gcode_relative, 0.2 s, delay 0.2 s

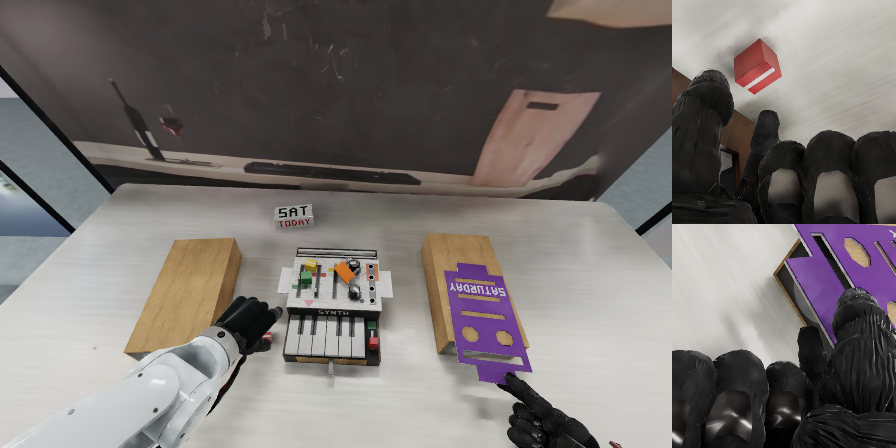R 287 -296 81, 96 28 1, -1 -1 100, 22, tips -4 -125 183, -9 -164 182, -4 -125 121, 9 -128 111, 20 -126 100. L 380 134 38, -1 -37 -93, 100 2 -2, 32, tips 0 120 187, -4 168 185, 1 124 124, 13 124 111, 23 124 101. Camera 162 -14 613, 67 1 -74, 1 -100 -1

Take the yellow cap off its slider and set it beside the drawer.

T1 G91 G1 X-1.5 Y0.1 Z25.7 A-8.4 B-4.3 C9.0 S26.0
T2 G91 G1 X-0.1 Y-1.2 Z-0.1 A-0.1 B-0.1 C-0.1 S35.3
